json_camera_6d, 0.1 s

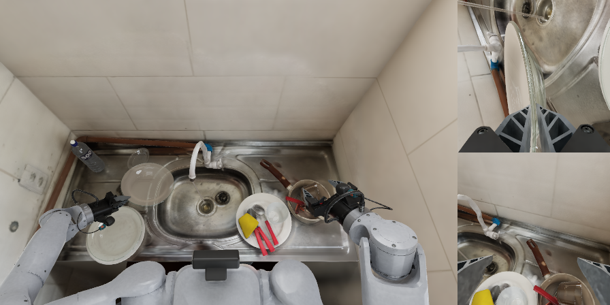R 257 98 713, -26 -40 88, 95 -27 16, 82. L -405 179 988, 58 -23 78, -42 74 53, 5. Camera 1082, 1 -48 -88
{"right": {"position": [0.257, 0.098, 0.713], "rotation": [-0.178, -0.877, -0.446, 0.949, -0.273, 0.157], "gripper": 0.082}, "left": {"position": [-0.405, 0.179, 0.988], "rotation": [0.698, 0.632, -0.337, -0.415, 0.741, 0.528], "gripper": 0.005}}

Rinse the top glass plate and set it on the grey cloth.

{"right": {"position": [0.257, 0.098, 0.713], "rotation": [-0.178, -0.877, -0.446, 0.949, -0.273, 0.157], "gripper": 0.082}, "left": {"position": [-0.476, 0.175, 0.989], "rotation": [0.801, 0.533, -0.274, -0.338, 0.779, 0.528], "gripper": 0.000}}
